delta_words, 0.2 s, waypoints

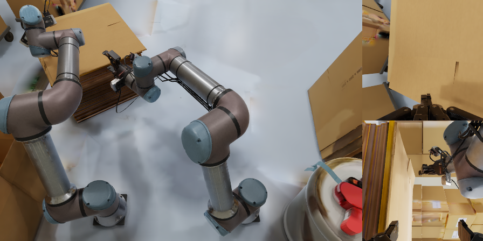R -333 805 893, -73 0 69, 0 -100 0, 87. L -708 825 1087, -39 74 55, 43 68 -60, 1. Camera 1211, 1 82 57, 100 -1 0

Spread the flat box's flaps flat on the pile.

R up 5 open 1 L left 2 down 3 away 1 tipaway 0 close 1
